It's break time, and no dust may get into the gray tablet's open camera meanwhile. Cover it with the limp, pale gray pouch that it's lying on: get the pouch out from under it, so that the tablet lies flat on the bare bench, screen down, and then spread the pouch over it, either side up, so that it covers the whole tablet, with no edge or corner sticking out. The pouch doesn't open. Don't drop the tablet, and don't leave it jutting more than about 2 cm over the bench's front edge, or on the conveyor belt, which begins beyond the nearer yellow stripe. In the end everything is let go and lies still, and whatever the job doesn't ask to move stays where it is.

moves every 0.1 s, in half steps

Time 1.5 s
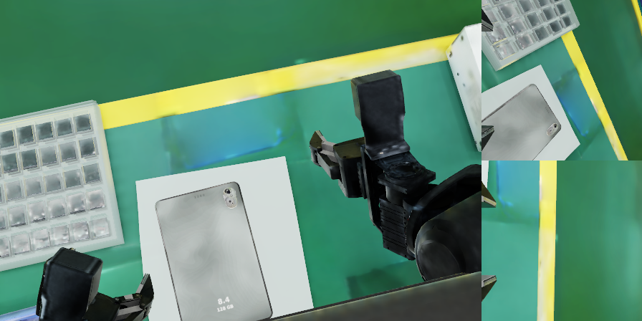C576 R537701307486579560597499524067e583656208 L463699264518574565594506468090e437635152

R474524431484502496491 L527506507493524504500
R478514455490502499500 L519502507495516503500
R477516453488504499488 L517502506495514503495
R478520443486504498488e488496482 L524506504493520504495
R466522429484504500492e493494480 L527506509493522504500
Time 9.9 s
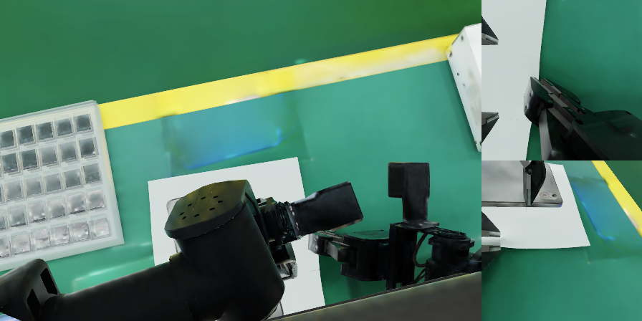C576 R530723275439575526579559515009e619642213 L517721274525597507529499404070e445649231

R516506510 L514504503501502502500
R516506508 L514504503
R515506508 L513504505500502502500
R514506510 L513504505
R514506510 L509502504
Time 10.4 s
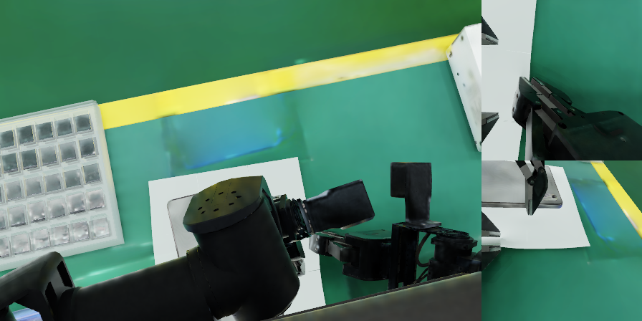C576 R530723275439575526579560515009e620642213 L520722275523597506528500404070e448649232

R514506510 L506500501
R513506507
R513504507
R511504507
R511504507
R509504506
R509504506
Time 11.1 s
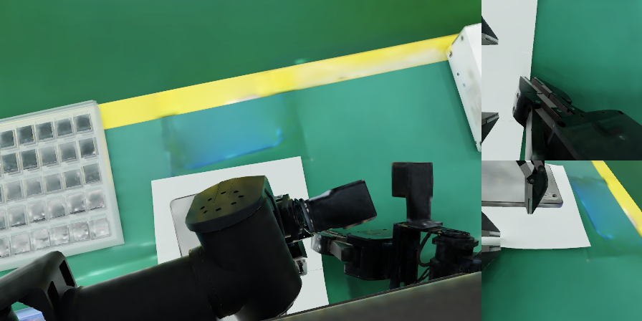C576 R531723275439575526579559515009e620642213 L520722275523597506528500404070e449649233

R509504506
R507502506
R507502506 L500506500
R507502506 L500510500
R507502506 L499514498
R507502506 L499516496
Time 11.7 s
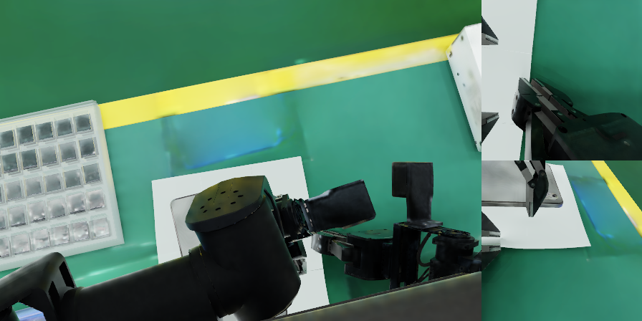C576 R531723275439575526579559515009e620642213 L521724276523597507528500404070e449650232

R507502506 L499512496
R507502506 L500508498
R507502506 L500508498
R507502506 L500510498
R507502506 L499510498
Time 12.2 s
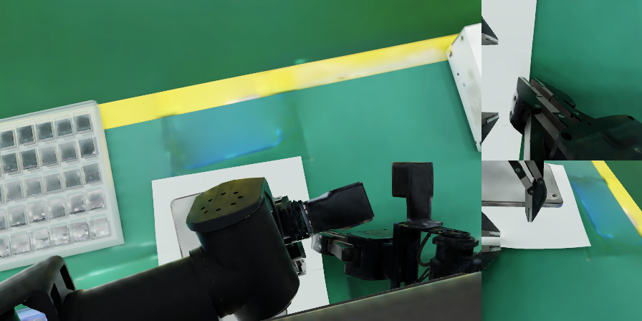C576 R531723275439575526579559515009e620642213 L521726275523597507528500404070e449650232

R507502506 L499510498
R507502506 L500510498
R507502506 L500510498
R507502506 L500500500
R507502506
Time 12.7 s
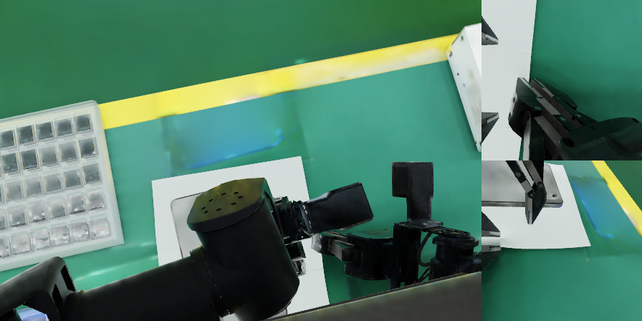C576 R531723275439575526579559515009e620641213 L521727276523597507528500404070e449650232

R507502506
R507502506
R507502506 L500498500
R507502506 L500496500
R507502506 L500496500
R507502506
R505502505
R505502505
R505502505
R505502505
R505502505
R505502505
R509500506
R513500507
R522496510501502496492
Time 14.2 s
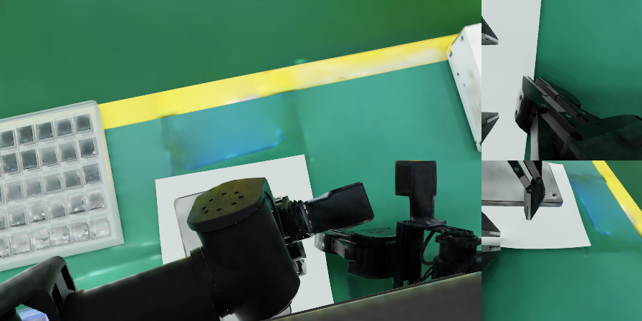C576 R533723276440576527580558515009e621641213 L521726276523597507528500404070e449650232

R527490509
R534488511502500492492
R540488512502500490492
R554490516504500484492
R554488516504500484492
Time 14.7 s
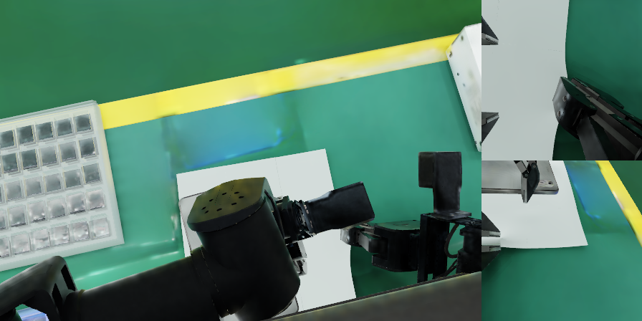C576 R543721279447580528585551516009e626637214 L521726276524597507528500404070e449650232

R550484515504500484492
R552484515502500484492
R548484514503500486492
R546486516503500486492 L496502499
R534490513502500490492 L496502499
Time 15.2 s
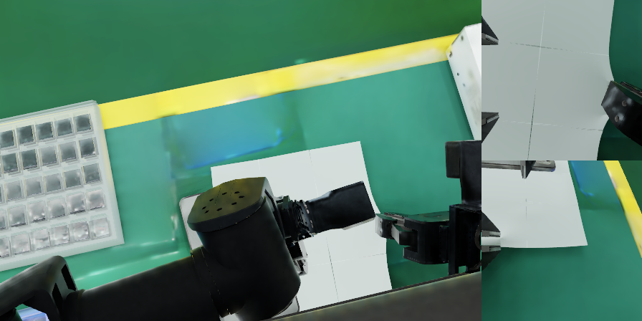C576 R553718281457585529590540516009e631632215 L521726276524597507528500404070e449650232

R528490513504500493492 L496502499
R521492507502500492492
R519492507501500494492
R515492508503500497492
R515494508503500497492e501498496
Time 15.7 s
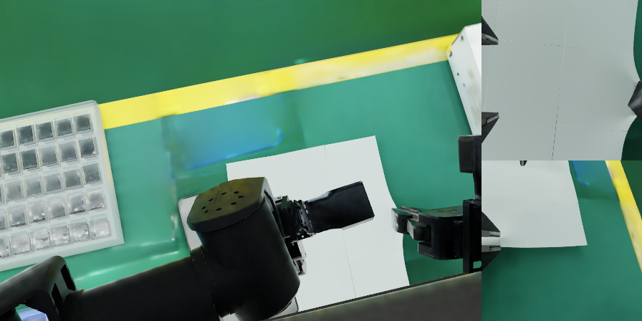C576 R559716283462587530592535517009e633629216 L521726276524597507528500404070e449650232

R511496507
R511494507501500496492
R513494507501500494492
R512494509
R509496506
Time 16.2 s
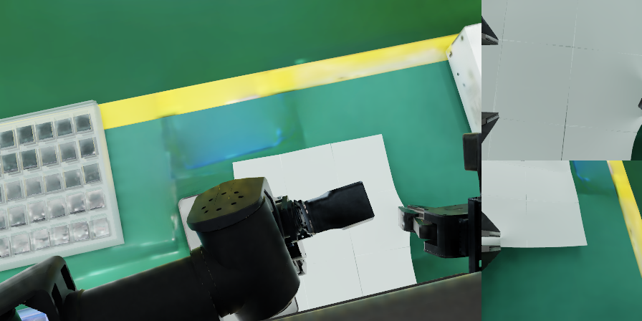C576 R561716283464588531593532518009e634628216 L521726276524597507528500404070e449650232

R505498505
R505498505
R503498505
R503498505
R503498505
R503498505
R503498505
R509496506
R513494507503500497492 L502500500
R528488513502500490492 L504500501
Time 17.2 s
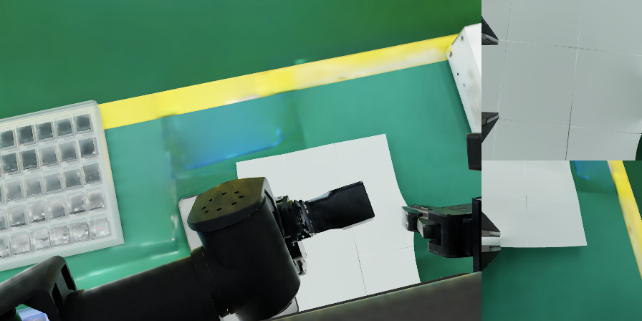C576 R563715284465589530593531518009e635627216 L521726276524597507528500404070e449650232

R535484515503500488492 L504502501
R541478519505498487492 L504502501
R540478514503498488492 L504500501
R540476514503498488492
R540476514505498489492
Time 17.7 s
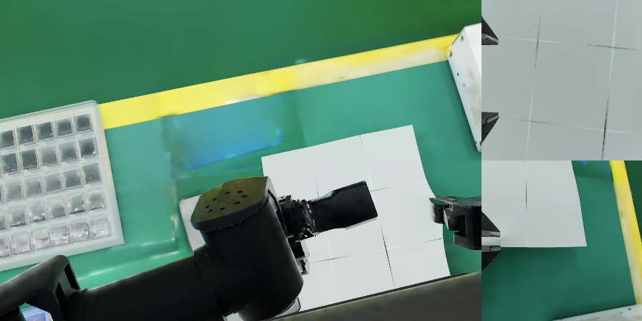C576 R572710286473591532596522520009e639621218 L522726276524597507528500404070e450650232

R537462516505498489492
R533450515503498488492 L490504499
R527438515504498491492 L484504500
R525432517504496493492 L477504500499496506500
R517450515503498495492 L480504499
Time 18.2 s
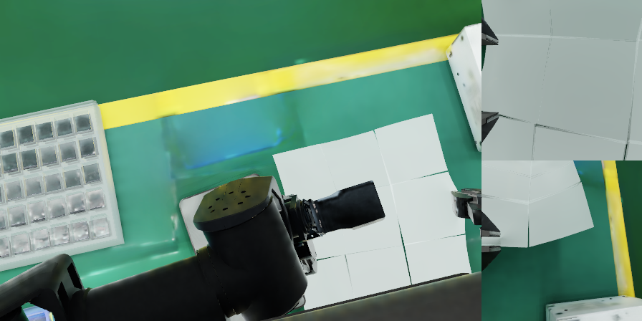C576 R575697286474592530595519523009e643613219 L524724276526596507527500404069e450650232

R513442520505498497491e505486495 L478488498499498506500
R502424517503498503492e506486491 L476470496
R471410499498494514492 L494434500504498493500
R465410493497494518492 L478428496505494489500
R456414493497494520492 L447430489506486485500
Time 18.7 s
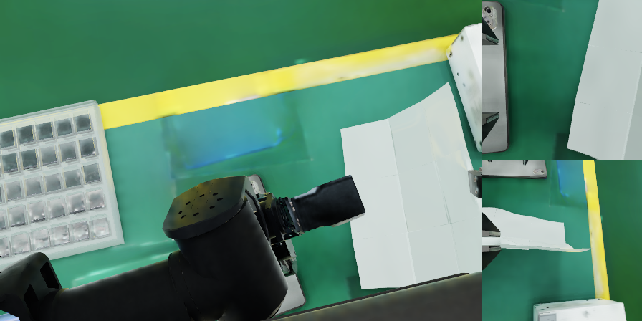C576 R572678288467590529593526525009e645609219 L515714275525596509532501405069e443649230

R449418491495496521492 L432434483507482481500
R444442492496496517492 L428450482506482483500
R440460493498496516492 L440462483506486485500
R437468488498496516492 L446468484505486487500
R437474488497496514492 L441474487505486489500
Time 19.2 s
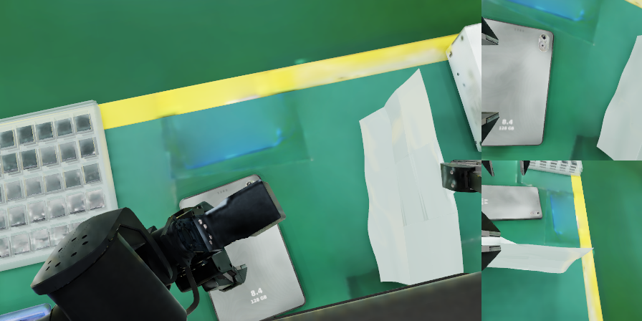C576 R559666287454585526588540525009e646607223 L497704271533593518546501411069e426647212

R437476488497496514492 L437480486507484489500
R437478486497494514492 L436484486506484491500
R459484490498496510492 L464490487504490493500
R473490491499496506492e497508512 L463488493506490493500
R473490491498498508492 L449484489506486491500e469470434
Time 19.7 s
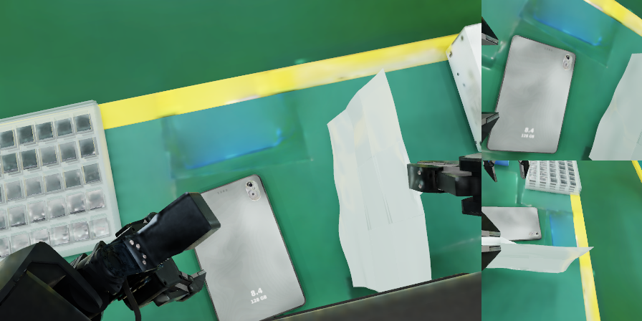C576 R550663286448582523585546526009e646606229 L483701268536589526556502417069e417642195

R471488493498498508492 L431486487506482493500
R479490493499498506492 L456490493503490495500
R487494493 L459490490504490493500
R491496494 L449486491506486491500
R491496494 L429488486506484493500
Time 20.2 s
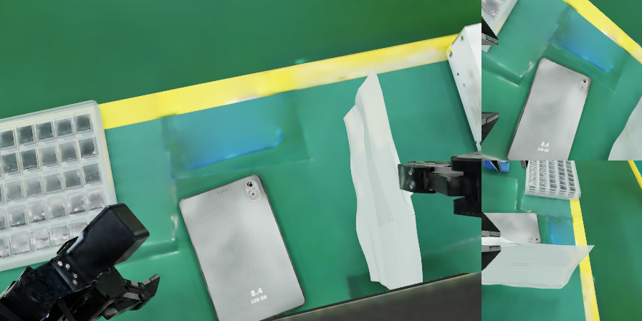C576 R548662285447581523584548526009e646607230 L468699265537586534566502425069e411633180

R493496494 L459490490505490495500
R493494494 L455492489505488497500
R495496497 L447486489506486491500
R497498497 L429486486506484493500
L453494488503490497500
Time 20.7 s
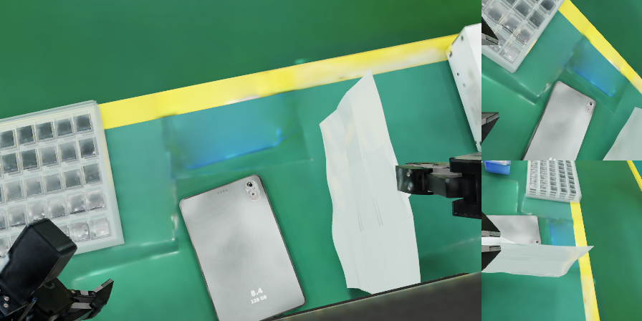C576 R547661285446581522583549526009e646607231 L454697263536583542574502433069e410625166

L464496489503490497500
L463490493504490493500
L459492492503490495500
L467494494503492497500
L477494494503492497500
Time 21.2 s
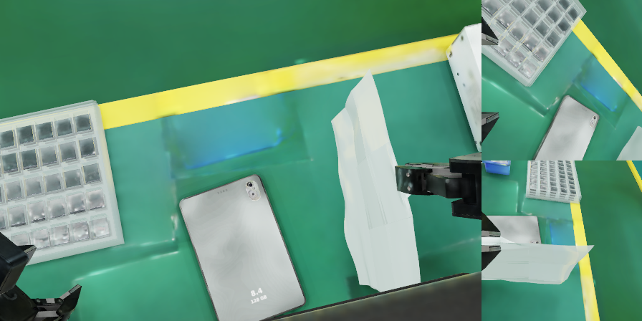C576 R547661285446581522583549526009e646607230 L445696261536581546579501438069e412621159

L482494497503494497500
L486494498503496497500
L488494499
L490494499503496497500
L490492499503496497500
